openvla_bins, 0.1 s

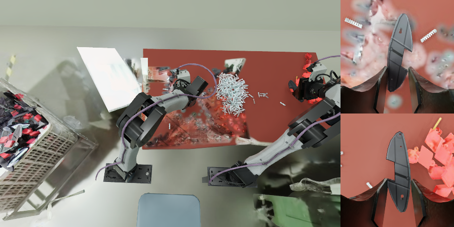R 631 -106 880, -6 -35 93, 98 -19 -1, 37. L 59 -85 923, -13 -33 93, 98 -20 7, 33. Camera 854, -1 -37 -93

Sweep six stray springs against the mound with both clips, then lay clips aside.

136 133 128 129 124 116 0 128 128 128 128 128 128 0
